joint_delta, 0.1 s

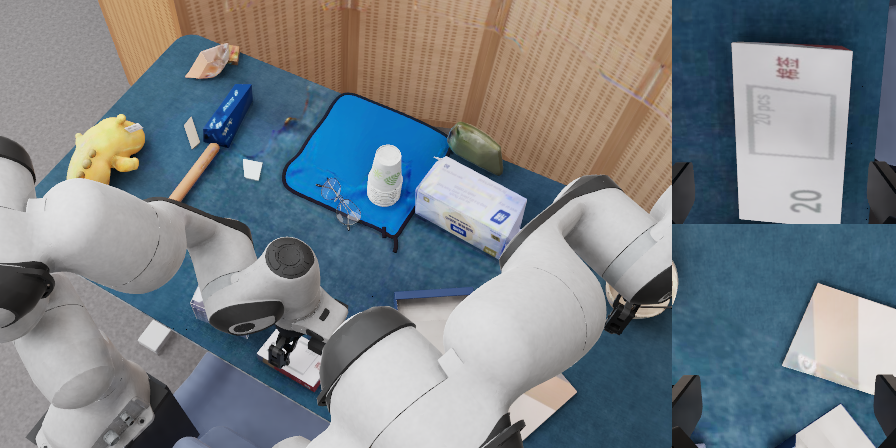R joints -7 0 -16 -119 -1 120 25, 505 -463 288, 0 -2 -100, -100 3 0, 85. L joints -23 -9 -26 -164 -9 154 3, 246 -7 96, -1 1 -100, -100 -3 1, 85. Camera -118 -309 1319, 43 26 -86, 52 -86 0

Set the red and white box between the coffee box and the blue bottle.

L507403550546489361570501
